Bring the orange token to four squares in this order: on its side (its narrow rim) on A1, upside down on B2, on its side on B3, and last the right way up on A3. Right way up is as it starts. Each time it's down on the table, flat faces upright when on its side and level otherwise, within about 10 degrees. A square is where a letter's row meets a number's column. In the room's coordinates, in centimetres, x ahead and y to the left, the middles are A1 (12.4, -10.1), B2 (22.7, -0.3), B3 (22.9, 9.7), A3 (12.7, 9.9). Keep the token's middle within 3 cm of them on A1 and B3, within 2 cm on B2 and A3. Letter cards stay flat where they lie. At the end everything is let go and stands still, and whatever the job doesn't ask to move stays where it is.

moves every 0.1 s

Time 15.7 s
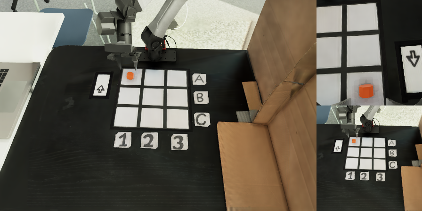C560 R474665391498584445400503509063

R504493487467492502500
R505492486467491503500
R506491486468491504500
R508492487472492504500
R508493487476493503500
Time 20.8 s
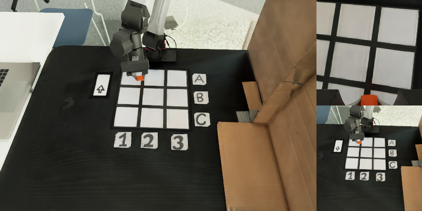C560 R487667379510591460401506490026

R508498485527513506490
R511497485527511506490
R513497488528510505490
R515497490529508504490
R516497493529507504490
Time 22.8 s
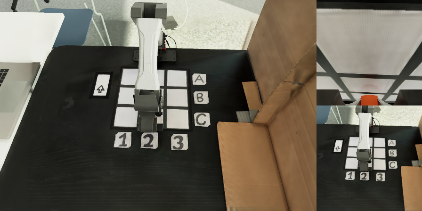C560 R500670365504587550400503502025

R501504501502499502490
R501504501
R500504501
R500503501
hold
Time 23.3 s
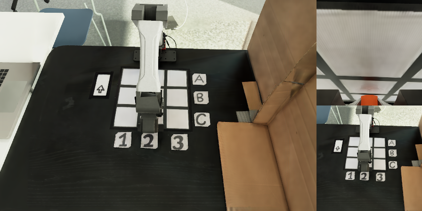C560 R500671366502586551400502501025

hold
hold
hold
R500503499
R501506500
R501507500
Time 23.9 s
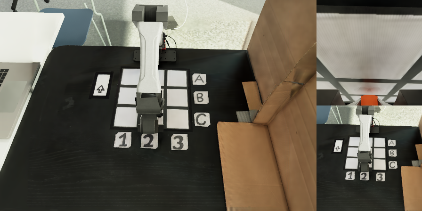C560 R500672365502586551400501501025

R501508500
R501507501
R501506501
R500504502500500500523
R500502502500500500523
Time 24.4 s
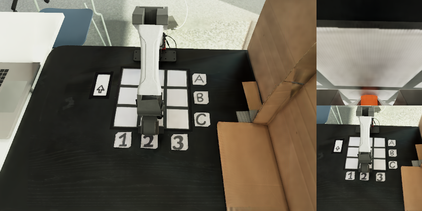C560 R500674365501586551400501501036

R500501502500500500521
hold
hold
hold
hold
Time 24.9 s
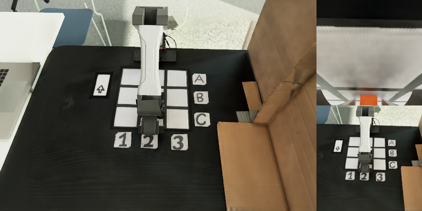C560 R500674365501586551400501501047

hold
hold
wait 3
R500499500500500500460
R500499500500500500460
R501493500497501500467
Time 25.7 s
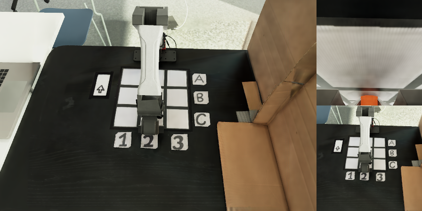C560 R500674366501586551400501501026

R501487500494502500475
R502481499487503501475
R504477497482504501475
R507479495477505501490
R509484494476505500490
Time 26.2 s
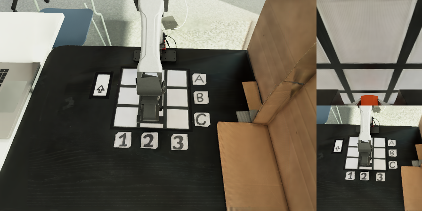C560 R501667366501594534400499504026

R513492493475506501490
R515498492475506501490
R518502490474506501490
R519502488473507501490
R520501486472507501490
